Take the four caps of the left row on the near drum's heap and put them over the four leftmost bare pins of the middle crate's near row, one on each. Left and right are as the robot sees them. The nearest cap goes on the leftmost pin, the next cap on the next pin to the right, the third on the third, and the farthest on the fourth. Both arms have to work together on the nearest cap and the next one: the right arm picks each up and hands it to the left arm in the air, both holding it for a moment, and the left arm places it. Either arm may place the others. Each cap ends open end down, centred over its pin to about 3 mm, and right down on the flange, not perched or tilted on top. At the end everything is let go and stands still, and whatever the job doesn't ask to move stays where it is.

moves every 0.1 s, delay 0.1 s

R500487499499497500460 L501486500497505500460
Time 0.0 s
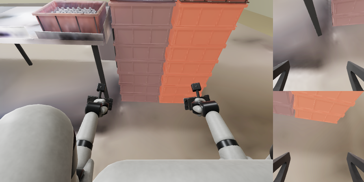C546 R587662385514567573598478501089e576609268 L448663386490566574598519497089e455608268

R500474497498494500460 L503471500494509500460
R500459497497490500460 L503453503493514501460
R500456495495488500479 L506443504492517501474
R501452495495487500495 L504440503491517502490
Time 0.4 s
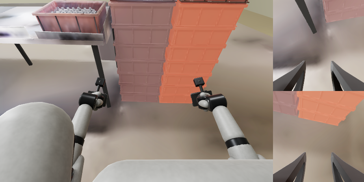C546 R587648384506570571597478513033e584605267 L450649385503574567596515478030e446602271

R501451495496487500500 L502442503491517502500
R503451495496488499500 L503443503491517502500
R503451495495488499500 L501442502491517502500
R502450495496488500500 L502440502491517502500
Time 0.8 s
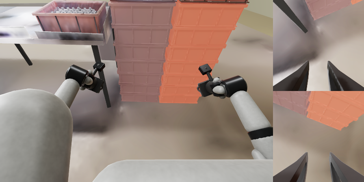C546 R586628382493574566593480532033e597596269 L452627385518583552588511453028e432585279

R503449495496488500500 L501440502491517502500
R502451494495488499500 L500441501491516502500
R502450495496488499500 L498440501491516502500
R502449496496488499500 L499438503491516502500
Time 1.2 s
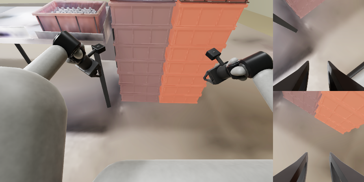C546 R587607381482578560585482549033e609581272 L454606384529590532573501431028e424560287

R502450495495488499500 L498437504492516502500
R502449495495489499500 L499436504493516502500
R502450494496489500500 L501437503492516502500
R502452494496488500500 L505439503492517502500
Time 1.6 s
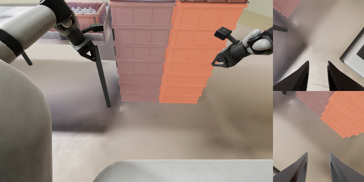C546 R587585379473581552576485563033e616561275 L452583383533594511555490417028e428536292

R502452495495488499500 L510440502492518501500
R502452495496490499500 L509446501494517501500e540444509
R503451496498491500500 L508450500496515501500
R503456496498493500500 L510448501500513501500
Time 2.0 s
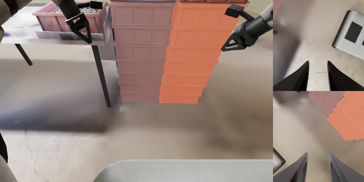C546 R587564376465584541564489576033e618542275 L453563382534594490533478408028e443515296

R502461496498495499500 L514444502504514500500e550446501
R501461496498496499500 L517447500504514500500
R502458496498496499500 L514454498503513500500
R503457496498496499500 L509459497502513499500
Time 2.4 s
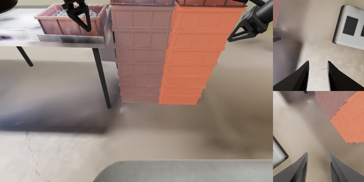C546 R585551372462585536558491581033e616530272 L456547378533594490515484402028e453499293

R502459496498496500500 L506462495503511500500
R502474497 L502473497499507500500
R502474497499498499500 L503471497499508499500
R502471496498497500500 L503467496500510499500
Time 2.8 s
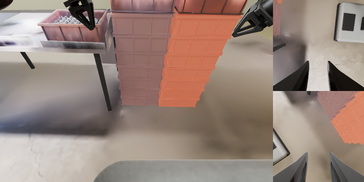C545 R590548373462586535557492582033e619525273 L461545380533594489504486401028e456497294

R500461495498496500500 L506463495503511500500
R501472497 L503472498500507500500
R502472498499498499500 L502471497499508500500
R502470496498497500500e500460497 L504469495502510500500
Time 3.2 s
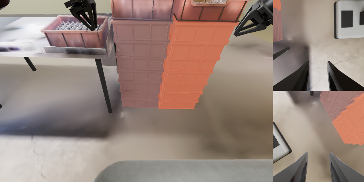C546 R585549368460586531552493585033e617525269 L459548373532594487493489401028e453498289

R500476497499497500500e501462495 L503475497499507499500
R502469497499498500500 L503472497499507499500
R501466496498497500500 L504467496500510499500
R500461495498496500500 L505463494503511500500
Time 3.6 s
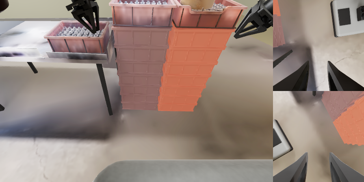C546 R587544366459587528549495587033e617519267 L463544374532594485479492403028e453494290

R501472498 L502473497499508500500
R501473497499497500500 L502472497501507500500
R502485498 L500481498498505500500
R500476497498497500500e500463497 L503476497499508499500
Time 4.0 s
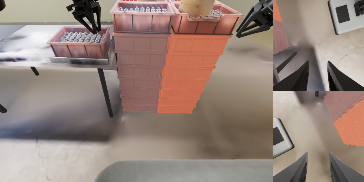C546 R581546369458587526544494590033e612520270 L457547373531594485471494404028e447497291

R500469495497497500500e498458498 L505471494502510500500
R500471498 L504476497499507500500
R500466498500498500500 L503472498499508499500
R500467495498497501500 L504468496502509499500
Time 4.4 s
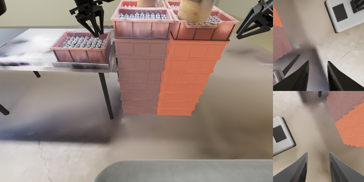C545 R590547365458588524542496590033e619519266 L468550371530594483457497410028e455499291

R499477496498497501500 L503475497499508500500
R501474497498498500500 L504474497498508500500
R501467496498497500500 L504469495502509500500
R500475497499497500500e499463497 L505476498499508500500
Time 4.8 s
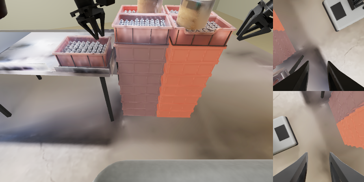C545 R586548365456588520539499592033e615519268 L465551372529594482449499414028e450500293

R501473498499497499500e499461497 L505475497501508500500
R501481497 L503481498498507500500
R500471497499498501500 L504475497498508500500
R500465496499497501500 L506471495502510500500
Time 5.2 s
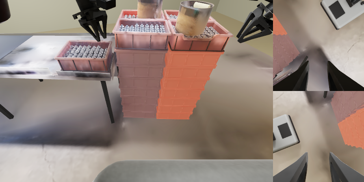C546 R590551365457588518536498593033e618519267 L469556370527594481441500419028e454502293

R499475497 L505476498499508499500
R500487499 L502486500497503500500
R500496499 L501494500497502500500
R498499498 L502496499e501497499
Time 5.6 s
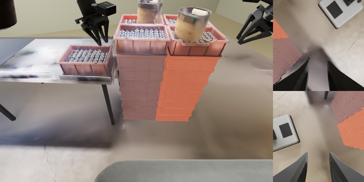C546 R587552364456588518536499593033e614518267 L467557371527594478436501423028e450503295

R498501499e498502501 L501497500e501501497
R499503499e498504501 Le501503497
Re498505501 Le501503497
Le501504497
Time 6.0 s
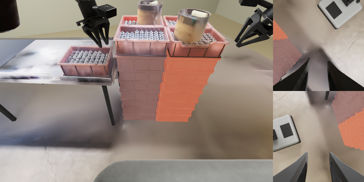C546 R589556365455588517534499594033e618522267 L469561370527594478436501423028e453506295

Le501504497
Le501503497
Le501503497
Le501503497
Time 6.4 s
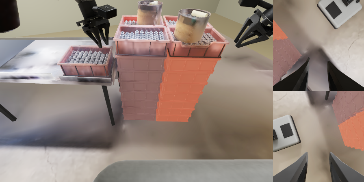C546 R589557364455588517534500594033e618522267 L469561370527594478436501423028e453506295

Le501503497
Le501503497
B505499501
B510499501
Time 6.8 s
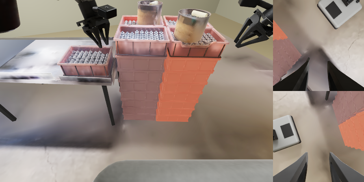C546 R589557364455588517534500594033e618522268 L469561370527594478436501423028e453506296

B515499500
B518499500
B519498500
B519498500
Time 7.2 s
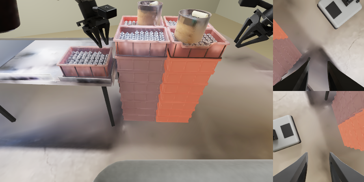C546 R589558365455588517535500594033e618523268 L469562372527594478436501424028e453507297

B519498500
B519498500
B519498500
B519498500
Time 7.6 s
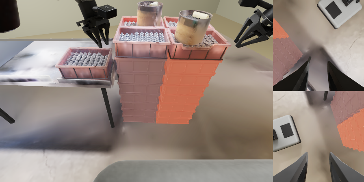C546 R591557367455588517534500594033e620522269 L472561372527594478436500423028e455506297

B519498500
B519498500
B519498500
B518498500
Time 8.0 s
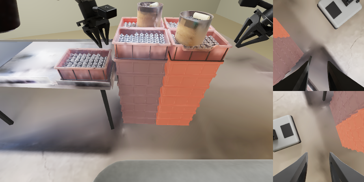C546 R588558365455588516534500594033e618523268 L469562370527594478436500423028e453507295

B518499500
B518499500
B519499500
B519498500
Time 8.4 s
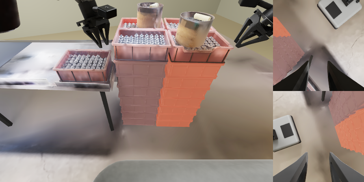C546 R588558366455588517534500594033e618523269 L469562372527594478436500423028e453507297

B519498500
B519498500
B519498500
B519498500
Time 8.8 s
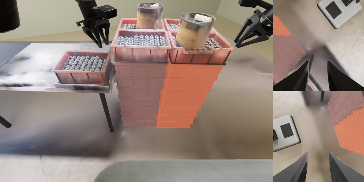C545 R590556367455588517534500594033e619521269 L470560372527594478436500423028e454505298

B519498500
B519498500
B519498500
B519498500
